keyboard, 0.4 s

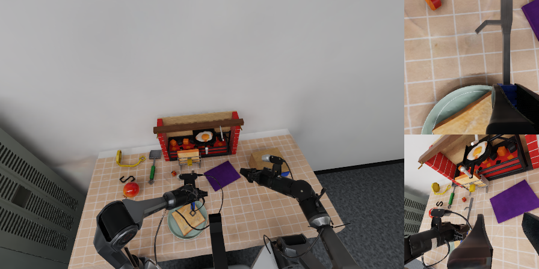R 160 686 385, -59 50 63, 77 59 25, 50. L -72 871 375, 2 92 40, 100 -4 2, 18. Camera 939, -2 76 65, 100 3 0

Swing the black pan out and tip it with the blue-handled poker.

R> a28 r30 s23 k18 e4 j20 L> d39 r97 s18 k6 q8 l28 x18
